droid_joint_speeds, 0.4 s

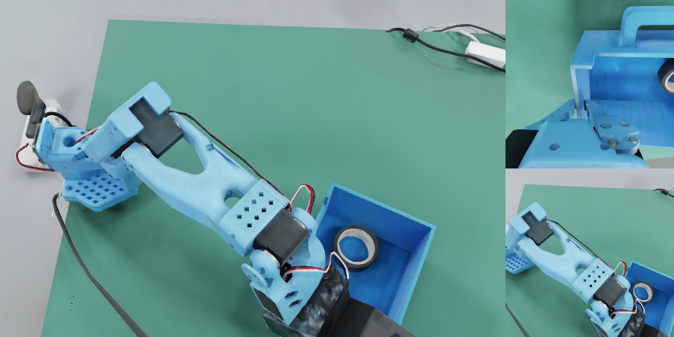R joints 41 32 -28 63 105, 235 -199 70, 27 -24 -93, 48 88 -9, 6. Camera 167 -305 583, 0 48 -88, 100 1 0

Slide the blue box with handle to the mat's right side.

[0.03, 0.06, -0.05, -0.02, 0.00, 1.00]
